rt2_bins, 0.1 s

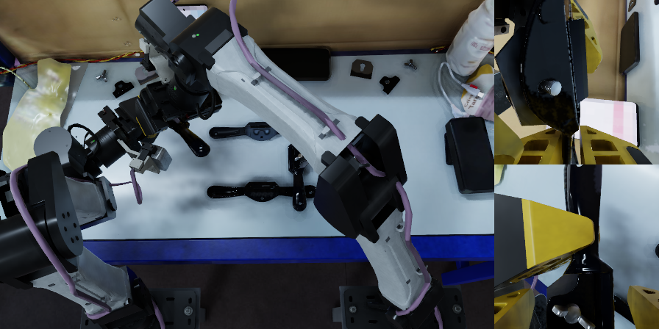R 302 158 153, -5 43 -90, 49 -78 -40, 66. L 335 187 135, 67 -75 -2, -19 -15 -97, 10. Camera -17 8 838, 33 3 -94, -1 -100 -4

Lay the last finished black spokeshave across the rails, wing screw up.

0 128 128 128 128 128 128 87 128 128 128 128 128 128 255
